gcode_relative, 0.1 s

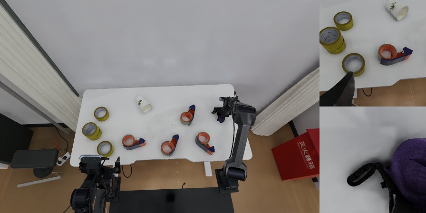R 420 -423 23, 5 -4 -100, -35 -94 2, 24. L 85 292 356, 72 -8 -68, -8 -100 2, 124. Camera -100 35 1180, 47 -1 -88, -6 -100 -2

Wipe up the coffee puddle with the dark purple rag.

T1 G91 G1 X0.0 Y0.0 Z0.0 A0.0 B0.0 C0.0 S16.8
T2 G91 G1 X2.5 Y0.2 Z-0.2 A0.1 B0.4 C0.0 S124.1
